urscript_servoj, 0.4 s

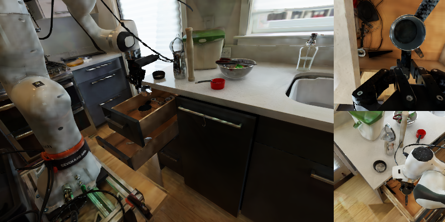R joints 1 3 19 -135 6 142 -78, 480 189 19, 1 9 -100, -100 -6 -1, 18. Camera -64 -567 365, 61 61 -51, 65 -75 -13
servoj([0.0137, 0.0609, 0.3348, -2.3617, 0.0962, 2.4770, -1.3667])
rq_move(203)

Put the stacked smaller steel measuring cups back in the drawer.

servoj([0.0281, 0.1049, 0.3432, -2.4241, 0.1655, 2.6218, -1.1854])
rq_move(255)
